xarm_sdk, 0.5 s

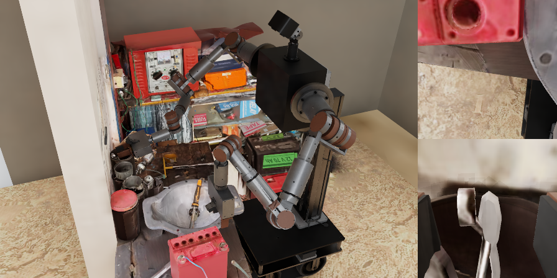R 719 -169 193, 98 0 -22, 0 -100 0, 43. L 454 452 259, 0 1 -100, 0 -100 -1, 72. Camera 871 1475 1358, -28 -78 -56, -94 34 0
right.set_servo_cartesian([718.8, -169.2, 193.0, 179.1, -77.2, 0.8])
right.set_gripper_position(512)
left.set_servo_cartesian([454.3, 452.2, 258.6, -179.4, 0.2, 0.1])
left.set_gripper_position(850)

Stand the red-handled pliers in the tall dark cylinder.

right.set_servo_cartesian([712.8, -167.8, 206.9, 179.0, -77.0, 0.8])
right.set_gripper_position(496)
left.set_servo_cartesian([454.4, 452.4, 258.6, -179.4, 0.2, 0.2])
